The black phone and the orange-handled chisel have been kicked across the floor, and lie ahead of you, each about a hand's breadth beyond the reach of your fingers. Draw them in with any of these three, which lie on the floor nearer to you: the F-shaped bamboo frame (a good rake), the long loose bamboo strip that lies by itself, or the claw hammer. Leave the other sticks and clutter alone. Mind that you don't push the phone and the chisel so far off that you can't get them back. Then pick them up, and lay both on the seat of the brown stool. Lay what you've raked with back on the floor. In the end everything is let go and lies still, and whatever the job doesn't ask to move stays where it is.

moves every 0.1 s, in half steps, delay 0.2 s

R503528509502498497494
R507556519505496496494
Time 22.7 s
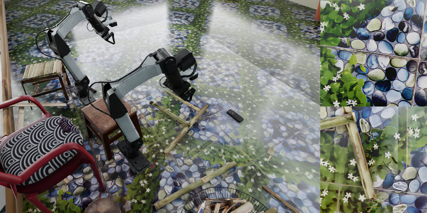C545 R527656426532590529565501424098 L420654554534589529563501422098

R510578525507494493500
R513544525509496489500
R517536532513494484494
R521538537515494481494
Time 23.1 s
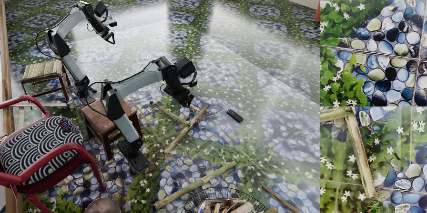C545 R527668426529592527565502424093 L420654554534589529563501422098

R517560540515492484500
R514540533513494487500
R519536536514494485494
R521538542517494485494
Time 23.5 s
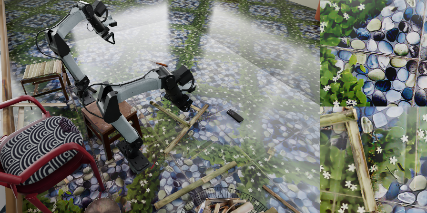C545 R528679429532590530567501426087 L420654554534589529563501422098

R517560544517492485500
R514540538515494488500
R517534540516494486494
R521536545520494484494
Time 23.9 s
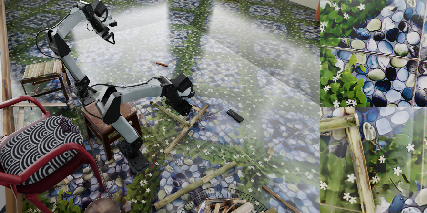C545 R529690433534588534569500428082 L420654554534589529563501422098

R517560547519492486500
R513544539515494491500
R518540542516494489494
R523542546519494486494
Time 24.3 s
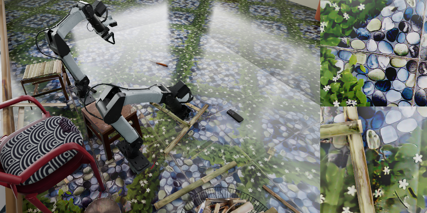C545 R530700436537585538571500430076 L420654554534589529563501422098

R517564547518492488500
R513546539513494492500
R518540542515494488495
R524538547520492484495
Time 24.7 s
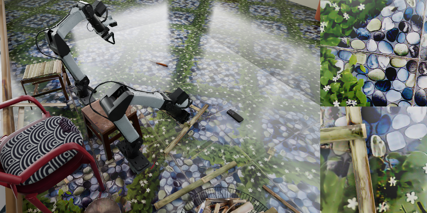C545 R531711439538583541573500432071 L420654554534589529563501422098

R522562547519492486500
R514546538515494491500
R517536544516492486494
R522532550521492483494
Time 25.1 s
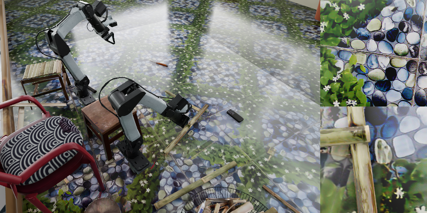C545 R533722443539581544574500433067 L420654554534589529563501422098

R521550549520490484500
R513544539515492488500
R516526539516492486494
R519510544518492483494
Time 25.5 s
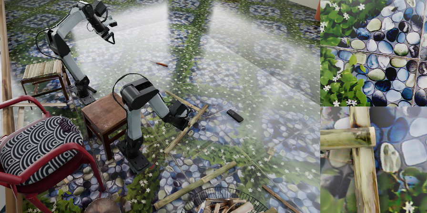C545 R534733446541578548576500435061 L420654554534589529563501422098

R514516538516494486500
R507520530513494492500
R504514527512494493500
R505506525512494493500
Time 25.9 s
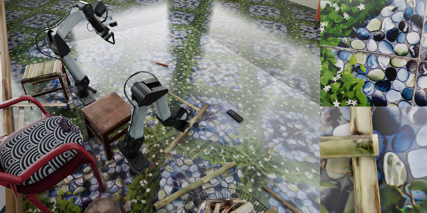C545 R536738449543574551577499436056 L420654554534589529563501422098

R502506523510494495500
R500508522509494497500
R499512521507494497500
R499512521507494497500
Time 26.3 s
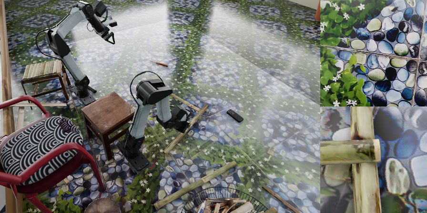C545 R537741451545572553578499437056 L420654554534589529563501422098

R497506519507494497500
R498500518507496497500
R499494516507496497500
R497496515506496499500
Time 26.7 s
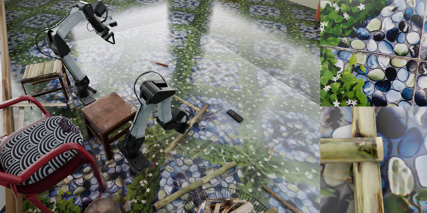C545 R537743452545571554578499437056 L420654554534589529563501422098

R497498512504496500500
R495500511
R496500509
R497500508
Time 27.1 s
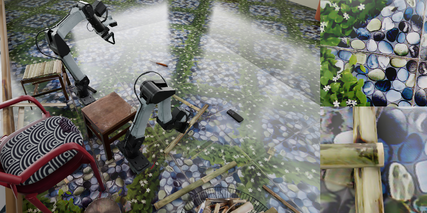C545 R538743453545570556578499438056 L420654554534589529563501422098

R500498504
R502498504
hold
hold
